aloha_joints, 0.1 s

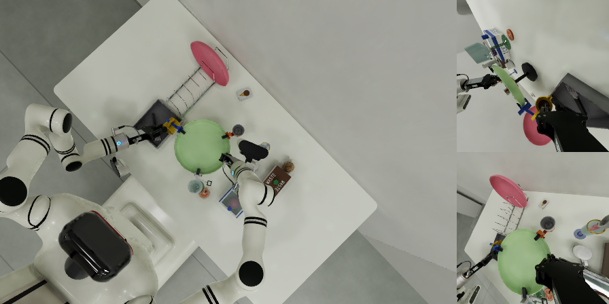R joints 68 86 27 51 116 -50 -177, 432 -66 122, 10 42 -90, 36 -86 -36, 4. L joints -41 -98 41 -79 50 85 148, 344 184 68, 83 -36 -43, -7 68 -73, 22. Camera 368 -105 1354, 6 4 -100, 68 -73 1
[-0.714, -1.715, 0.708, -1.377, 0.876, 1.478, 2.575, 0.33, 1.193, 1.495, 0.469, 0.888, 2.018, -0.874, -3.096, 0.05]

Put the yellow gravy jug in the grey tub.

[-0.722, -1.725, 0.698, -1.356, 0.867, 1.459, 2.567, 0.30, 1.193, 1.495, 0.469, 0.888, 2.018, -0.874, -3.096, 0.00]
